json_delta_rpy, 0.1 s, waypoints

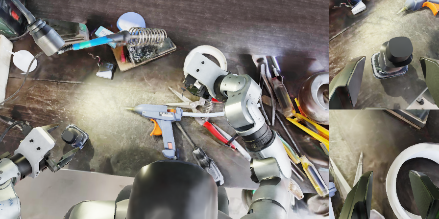R 329 -9 37, 26 58 -77, 90 -43 -2, 41. L 140 252 90, 59 -50 -63, -64 -77 1, 64. Camera 104 27 885, 16 2 -99, 14 -99 0

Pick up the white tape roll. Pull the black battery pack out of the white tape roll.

{"right": {"position": {"x": 1.4, "y": -1.2, "z": -18.6}, "rotation": {"roll": -0.1, "pitch": -0.2, "yaw": 0.5}, "grip": 0.48}, "left": {"position": {"x": 9.1, "y": -8.2, "z": -14.2}, "rotation": {"roll": 0.6, "pitch": 0.3, "yaw": -0.6}, "grip": 0.75}}
